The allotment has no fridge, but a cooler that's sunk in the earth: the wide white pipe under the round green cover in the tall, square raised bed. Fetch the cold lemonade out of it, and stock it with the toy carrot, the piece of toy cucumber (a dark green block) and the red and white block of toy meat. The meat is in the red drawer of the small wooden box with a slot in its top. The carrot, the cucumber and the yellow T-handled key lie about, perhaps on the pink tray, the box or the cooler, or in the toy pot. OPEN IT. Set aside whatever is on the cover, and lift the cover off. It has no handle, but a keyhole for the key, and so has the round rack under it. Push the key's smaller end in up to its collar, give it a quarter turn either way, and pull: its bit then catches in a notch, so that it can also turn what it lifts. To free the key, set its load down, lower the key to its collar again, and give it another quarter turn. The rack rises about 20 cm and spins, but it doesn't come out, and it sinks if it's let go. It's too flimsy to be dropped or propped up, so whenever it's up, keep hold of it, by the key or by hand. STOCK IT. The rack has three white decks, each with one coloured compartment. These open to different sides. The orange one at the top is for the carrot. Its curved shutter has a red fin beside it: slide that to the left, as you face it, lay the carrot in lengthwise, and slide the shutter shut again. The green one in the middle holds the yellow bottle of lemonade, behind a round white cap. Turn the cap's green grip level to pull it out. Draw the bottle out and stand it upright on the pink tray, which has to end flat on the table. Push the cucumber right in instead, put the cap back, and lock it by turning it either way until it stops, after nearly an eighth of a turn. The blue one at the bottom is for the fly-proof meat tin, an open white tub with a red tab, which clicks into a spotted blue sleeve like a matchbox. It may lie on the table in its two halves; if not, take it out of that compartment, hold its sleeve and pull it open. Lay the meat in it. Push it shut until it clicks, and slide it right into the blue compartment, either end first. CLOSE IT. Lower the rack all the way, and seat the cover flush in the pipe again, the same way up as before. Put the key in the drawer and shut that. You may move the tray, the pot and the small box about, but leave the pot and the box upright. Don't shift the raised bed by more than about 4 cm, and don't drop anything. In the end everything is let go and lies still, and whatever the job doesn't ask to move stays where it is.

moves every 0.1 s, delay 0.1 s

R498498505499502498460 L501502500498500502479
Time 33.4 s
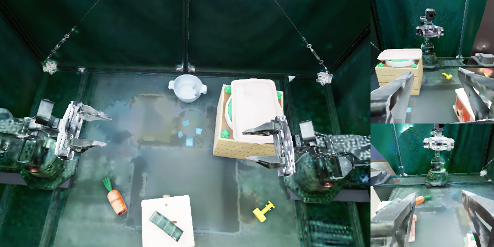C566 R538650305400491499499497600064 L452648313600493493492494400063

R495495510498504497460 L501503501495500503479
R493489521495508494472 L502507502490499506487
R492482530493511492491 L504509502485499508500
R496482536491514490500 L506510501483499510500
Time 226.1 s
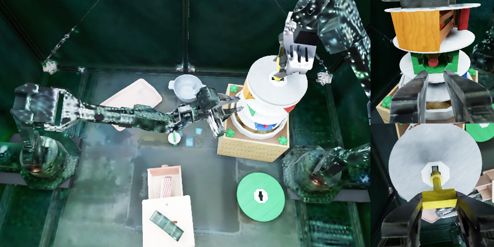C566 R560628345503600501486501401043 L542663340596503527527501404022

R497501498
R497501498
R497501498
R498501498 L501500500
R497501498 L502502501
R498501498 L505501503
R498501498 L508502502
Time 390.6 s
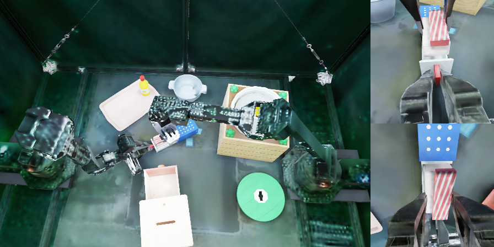C566 R483717336504600498554496416033 L470726329583535542545499411008

R501509500
R501511501
R501511501
R501510501
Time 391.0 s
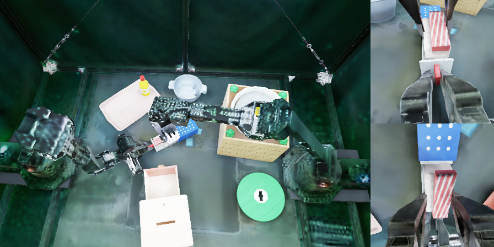C566 R483718336503600498554497416033 L470726330583535543546499411008

R502510502
R502509501
R502508502
R503509502
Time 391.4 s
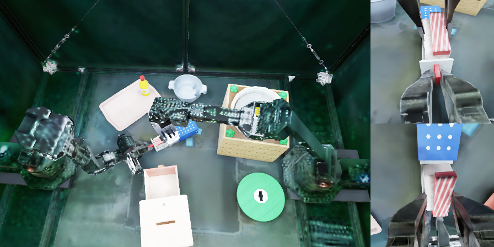C566 R483718335503600498554497416033 L470726330583535543546499411008

R502508502
R502506502
R503506503
R502506502
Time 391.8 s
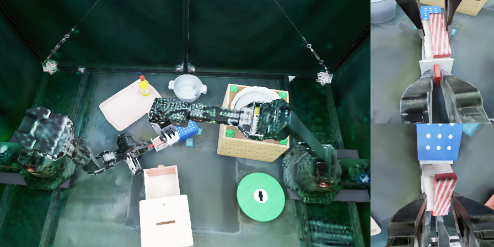C566 R482719335503600498554497416033 L470726330583535543546499411008

R503505503
R502505502
R502505502
R503504503
R502504502
R502503503
R502504502
R502504503
R502503503
R503504503
R503504503
R502503503
R502503503
R503504503
R503504503
R502503503
R502502503
R502501503
R502499503
R502497503
R503495504
R502492503
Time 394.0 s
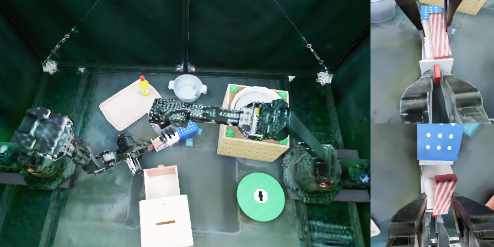C566 R483720335504600498554496416033 L470726330583535542545499411008

R501491503499501500490
R499489503499502502490
R498488504497503504490
R496487503496503507490
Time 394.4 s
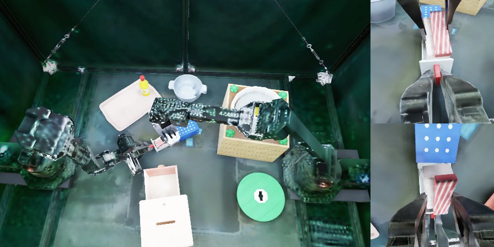C566 R484719335505600497553494416033 L470726330583535542545499411008

R497486502495504508490
R497486502495504509490
R498486502495504508490
R497485502495504509490
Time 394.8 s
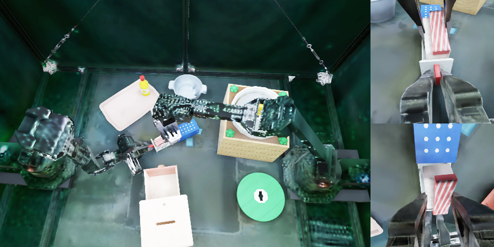C566 R483719336498600491551493414033 L470726329583535542545499411008

R497484501495504509490
R497485500495504509490
R497485501495504509490
R497485500495504509490
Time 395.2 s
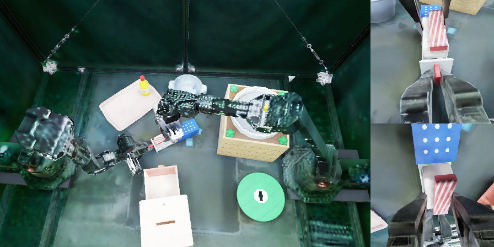C566 R483718336490598485547492412033 L470726330583535542545499411008

R497486500496503507490
R496486499497502506490
R497487499498501504490
R497487499499501504490
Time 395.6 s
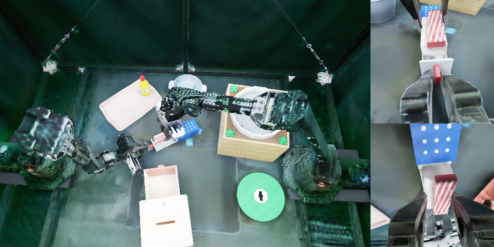C566 R483717336484597482545491411033 L470726330583535542545499411008

R498488499500500503490
R497487499500500503490
R497489498
R497492499
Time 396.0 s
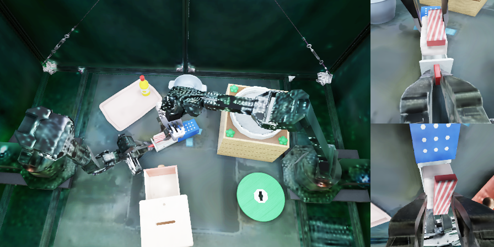C566 R483716336483597481545491411033 L470726330584535542545499411008

R498494500 L499502500
R498495499
R499498500
hold
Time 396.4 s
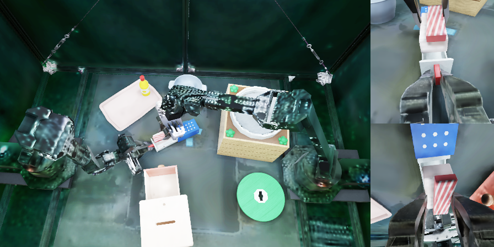C566 R483715336482597481545491411033 L470726330584535542545499411008

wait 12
R500501500500499500490
R500501499500498500490
R500502499500497500490
R500503499500497500490
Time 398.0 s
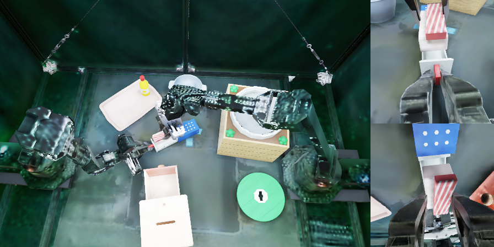C566 R482714336481596482546492412033 L470726330583535542545500411008

R501503498499497499490
R500503499499497499490
R500504499
R501507498
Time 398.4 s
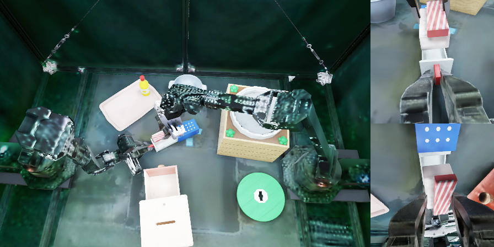C566 R482713336481596481550493413033 L470726330583535542545500411008

R501508498
R502509498
R501508499
R502509499
R501506500
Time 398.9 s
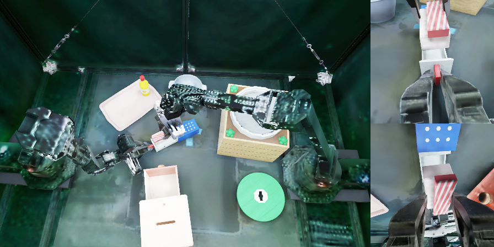C566 R482714336481596481550492414033 L470726330583535542545500411008

R501505500
R500502499
hold
hold
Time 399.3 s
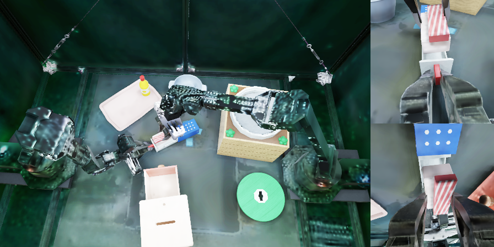C566 R482715336482596480550491414033 L470726330583535542545500411008

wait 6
R500501500
R501502500501500501490
R501503500
R502503500
R503503500
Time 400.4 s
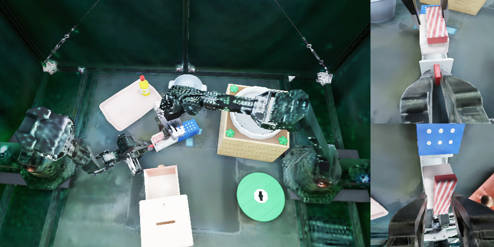C566 R482715336481596481550492414033 L470726330583535542545500411008

R504505499
R503504499
R504505499
R504506499
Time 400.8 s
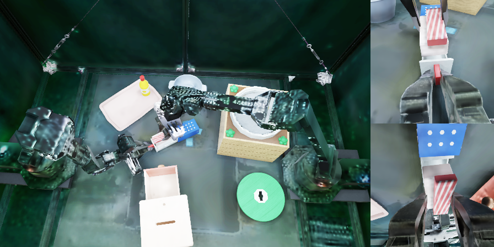C566 R482716336481596481550493414033 L470726330583535542545500411008

R503506499
R503506499
R503507499
R504507498
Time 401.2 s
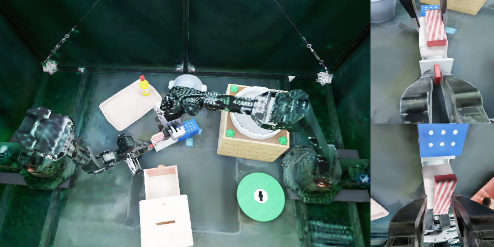C566 R482716336480596481550493414033 L470726330583535542545500411008

R504506499
R504505499
R504505500
R504505499
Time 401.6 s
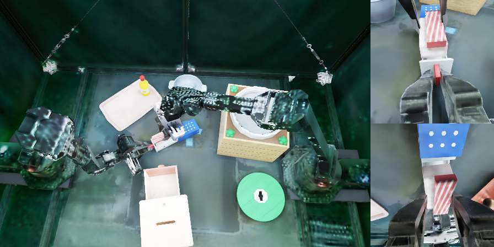C566 R482717336481596481550493414033 L470726330583535542545500411008

R503504499
R502502500
hold
hold
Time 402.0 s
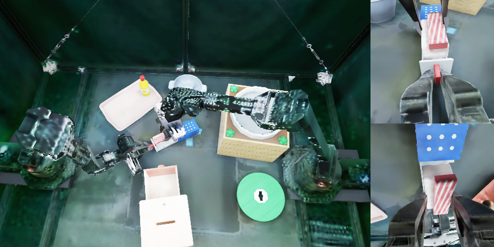C566 R482718336481596481550493414033 L470726330583535542545500411008

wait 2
R501502500
R500503500
R500504500
R500505499
R500506501
R500506501
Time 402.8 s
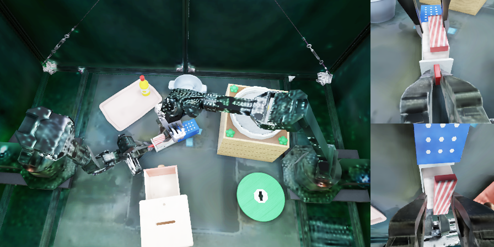C566 R482719336481596481550492414033 L470726330583535542545500411008

R500505501
R500505500499500500490
R500503501
hold
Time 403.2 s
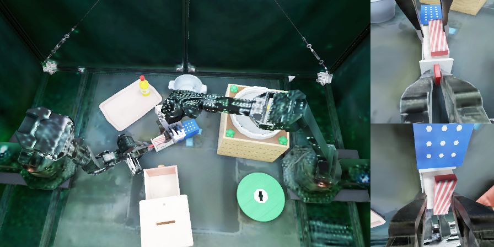C566 R483721336482596480550492414033 L470726330583535542545500411008

hold
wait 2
R500500502
hold
hold
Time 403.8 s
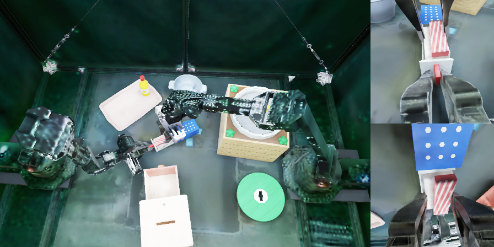C566 R483721335481596480550491414033 L470726330583535542545500411008

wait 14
R500500501
R500501501
hold
R499501503
R499501502
R499501502
R499500502
R499501502
R499499502
R498498502
R499499501
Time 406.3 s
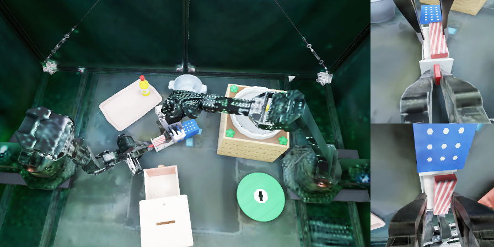C566 R482722336482596480550491414033 L470726330583535543546500411008

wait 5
R500501501
R500503500
R500503500
R501505500
R501505499
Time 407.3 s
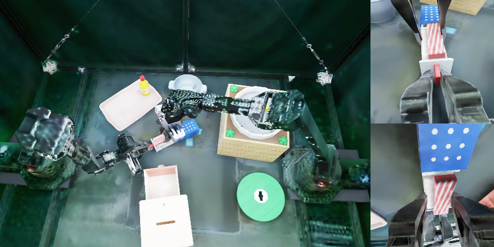C566 R482722337481596480550492414033 L470726330583535543546500411008

R501506499
R502506498
R502506498
R502507497
